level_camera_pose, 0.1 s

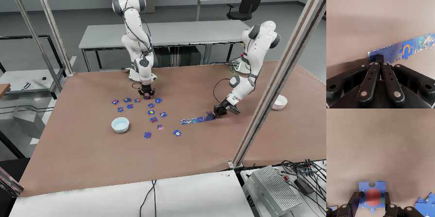R -131 974 1185, 0 99 14, 100 0 -5, 44. L 377 971 958, -56 82 -8, -82 -57 -12, 0. Camera 987, 0 68 73, 100 0 0
R467744546500599514600500495044 L594743490444582492418443488000

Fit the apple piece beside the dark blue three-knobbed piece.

R470739543502599513599500488033 L594744490444582492418443488000
